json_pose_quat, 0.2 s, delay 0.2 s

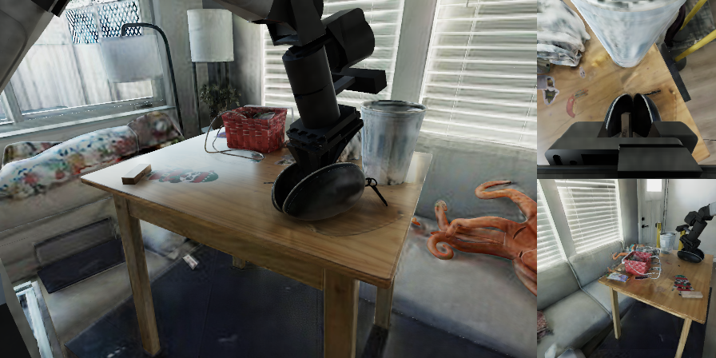R 471 -153 41, 39 -5 -92, -14 -99 0, 21. Camera 105 -440 244, 62 67 -40, 73 -68 -1
{"arm": {"position": [0.471, -0.153, 0.041], "rotation": [0.012, 0.977, -0.068, 0.201], "gripper": 0.021}}

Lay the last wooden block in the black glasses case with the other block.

{"arm": {"position": [0.459, -0.137, 0.120], "rotation": [0.007, 0.978, -0.025, 0.205], "gripper": 0.022}}
